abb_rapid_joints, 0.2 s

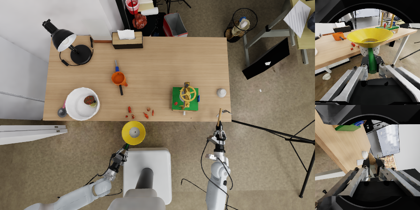R joints -93 53 61 112 -23 0 -15, 482 -515 116, 97 -13 -18, 13 -36 92, 16. L joints 64 -17 28 -139 -41 -6 -39, 354 84 73, 84 -46 -30, -48 -88 0, 16. Camera 474 -110 1127, 13 0 -99, -2 -100 0
T_ROB_R: MoveAbsJ [-92.9,52.9,61.2,112.5,-23.5,-0.3,-14.8], vmax, fine, tool0;
T_ROB_R: g_MoveTo 16.0;
T_ROB_L: MoveAbsJ [63.9,-17.3,28.3,-139.0,-40.8,-5.8,-38.8], vmax, fine, tool0;
T_ROB_L: g_MoveTo 15.9;

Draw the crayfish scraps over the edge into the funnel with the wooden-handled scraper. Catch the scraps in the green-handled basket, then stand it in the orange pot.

T_ROB_R: MoveAbsJ [-93.6,55.8,61.5,115.6,-18.3,0.1,-16.1], vmax, fine, tool0;
T_ROB_R: g_MoveTo 0.0;
T_ROB_L: MoveAbsJ [63.7,-20.1,29.6,-134.8,-38.8,-6.2,-34.2], vmax, fine, tool0;
T_ROB_L: g_MoveTo 0.0;
